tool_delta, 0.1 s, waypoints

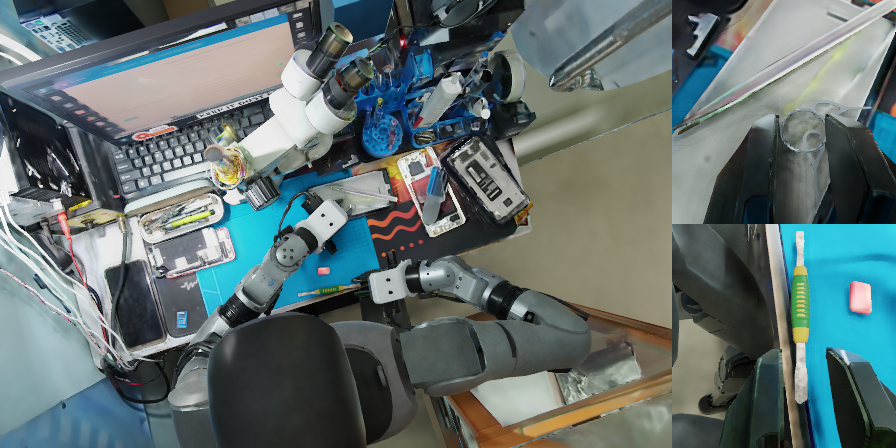R 55 816 -85, -82 54 -18, -17 6 98, 18. L 29 830 60, 62 56 54, 66 0 -75, 19. Camera 851, 2 100 4, 100 -2 0

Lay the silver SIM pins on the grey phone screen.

R483501509499499500501 L501497502500500500486
